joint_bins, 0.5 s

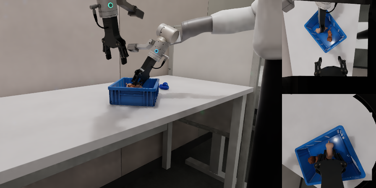R joints 49 9 -64 -56 87 47 -25, 539 54 46, 32 40 -86, 34 -89 -29, 29. L joints -69 57 79 -99 -16 42 -59, 450 207 173, 18 -27 -95, -98 -13 -15, 72. Camera -158 600 219, 75 -62 -23, -64 -77 1

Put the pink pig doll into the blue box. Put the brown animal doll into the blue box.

128 128 128 128 128 128 128 184 128 128 128 128 128 128 128 254
